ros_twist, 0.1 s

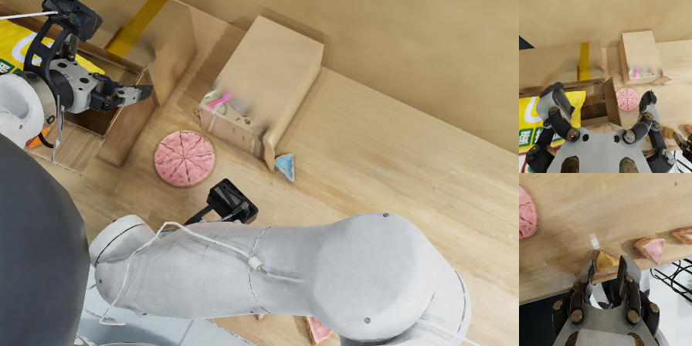R 310 8 61, 36 -15 -92, -29 -96 4, 42. L 465 253 215, 82 -10 -56, -12 -99 0, 120. Camera 154 -152 965, 33 18 -93, 48 -88 0

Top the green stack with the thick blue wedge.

right_twist: {linear: {x: 0.113, y: -0.010, z: -0.006}, angular: {x: 0.04, y: 0.06, z: 0.54}}
right_gripper: {position: 0.040}
left_twist: {linear: {x: 0.000, y: 0.000, z: 0.000}, angular: {x: 0.00, y: 0.00, z: 0.00}}
left_gripper: {position: 0.120}
